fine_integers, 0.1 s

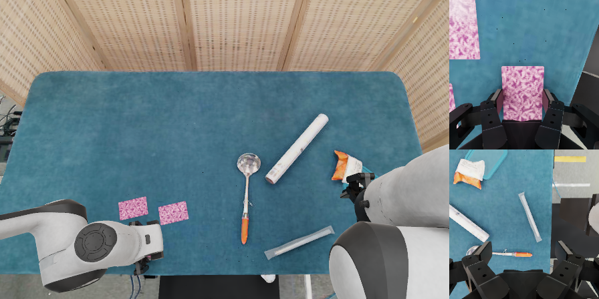R 329 -243 322, 1 -1 -100, -100 -5 -1, 85. L 257 231 18, 0 -1 -100, -96 -28 0, 53. Camera 243 -3 873, 37 2 -93, 6 -100 0
32934,-24290,32250,22706,-21696,220,8496,25734,23081,1802,25116,-18769,72,5258

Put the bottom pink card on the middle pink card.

32933,-24290,32247,22705,-21696,219,8496,25764,23104,1906,25117,-18770,86,4442
